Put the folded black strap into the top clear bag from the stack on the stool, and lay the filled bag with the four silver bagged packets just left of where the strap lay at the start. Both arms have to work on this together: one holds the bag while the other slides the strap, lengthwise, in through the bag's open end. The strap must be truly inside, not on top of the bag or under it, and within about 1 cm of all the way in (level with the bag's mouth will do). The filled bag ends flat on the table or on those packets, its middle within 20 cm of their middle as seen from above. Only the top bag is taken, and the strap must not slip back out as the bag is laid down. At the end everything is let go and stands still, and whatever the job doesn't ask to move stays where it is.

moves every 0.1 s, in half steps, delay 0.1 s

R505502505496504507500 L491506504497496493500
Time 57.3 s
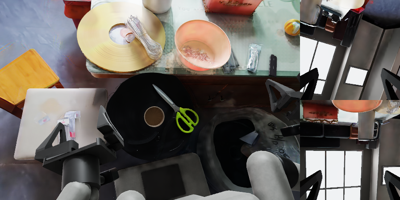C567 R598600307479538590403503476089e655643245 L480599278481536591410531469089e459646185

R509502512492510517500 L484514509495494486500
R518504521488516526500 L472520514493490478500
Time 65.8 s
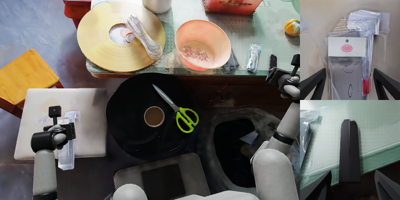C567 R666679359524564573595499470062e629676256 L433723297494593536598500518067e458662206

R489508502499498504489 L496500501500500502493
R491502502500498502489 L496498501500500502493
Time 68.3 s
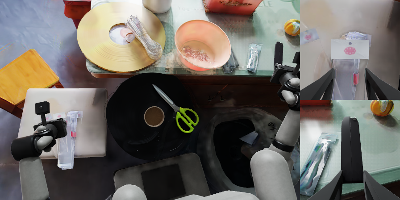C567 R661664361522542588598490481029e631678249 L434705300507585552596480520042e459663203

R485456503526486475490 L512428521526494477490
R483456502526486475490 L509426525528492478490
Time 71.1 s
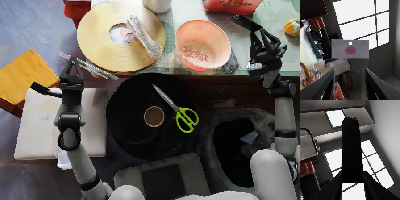C567 R601616359435448555543415471029e640667256 L458636335497468595522407469042e489687220

R437484496518492484490 L525476518516492485490
R439482496518494486490 L515476514516490485490
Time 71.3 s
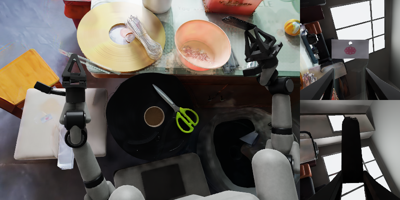C567 R595615359430450551538414467029e638668259 L460634337492464593519408466042e491688221

R435486497521494482490e458508539 L515474514516488485490e524504520
R430488494521492482490e447512541 L521474515516490485490e522504520
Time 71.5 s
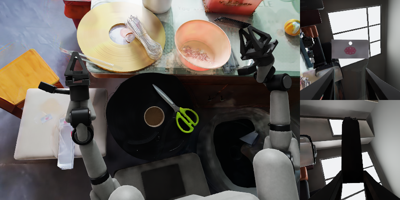C567 R589614359426451546533414462029e636667262 L461633338487460591515409462042e495689223

R432488501518496484490 L518474512518490486490
R428490500519496482490 L515476514518488486490
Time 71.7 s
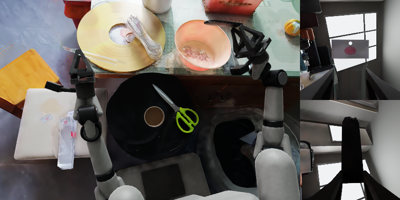C567 R582614358422453542528414457029e631669266 L463632340481457588512410459042e497689224

R425488495520496484490 L517478514516488485490
R425490495520498484490e447506535 L515480514514488485490
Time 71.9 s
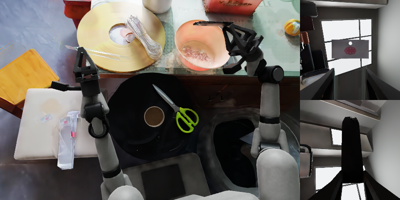C567 R574614359418457538523415452029e628668269 L465631341475454585509411454042e501690227

R427490497521498482490e441508533 L517478514516488485490
R424490499519498482490 L515478514516488485490
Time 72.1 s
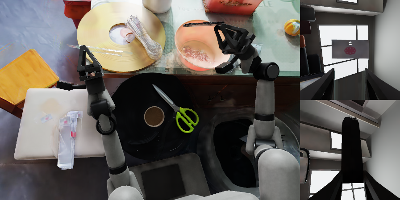C567 R567614358416460535517417447029e624668272 L467629342469451582506413451042e505690229

R451488499513498489490 L510484509511492490490e514496520
R453492497512500491490 L510482509511492490490
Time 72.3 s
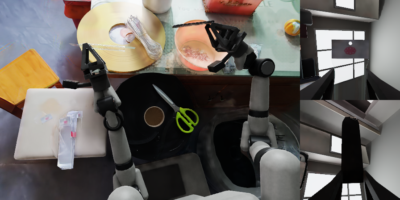C567 R560614358413463532512419442029e620668274 L468629344464450579503415447042e509690231

R442496501514502485490e461500520 L514482511513488489490
R433492497516500485490e453498524 L522484513513490487490
